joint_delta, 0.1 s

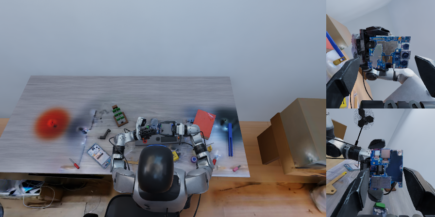R joints -34 -23 17 14 33 -25 72, 269 6 198, -5 98 18, 91 -4 42, 49. L joints -31 28 0 12 -83 73 -53, 259 20 191, 6 -92 39, -38 34 86, 82. Camera -99 -28 1049, 50 3 -87, 2 -100 -2

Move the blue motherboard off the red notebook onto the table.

R500500500500500500500457 L499500498501499500500461
